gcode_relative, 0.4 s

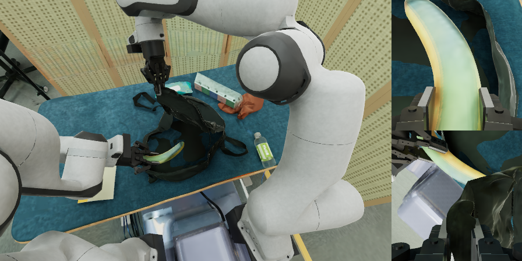R 484 8 322, -63 6 -77, 53 -70 -49, 13. L 317 97 116, -5 -77 -64, -100 6 0, 30. Camera 0 8 808, 50 -14 -86, -27 -96 0

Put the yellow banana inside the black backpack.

T1 G91 G1 X0.0 Y0.0 Z0.0 A0.0 B0.0 C0.0 S0.1
T2 G91 G1 X26.8 Y-81.2 Z-27.8 A0.1 B-0.2 C-0.6 S0.2
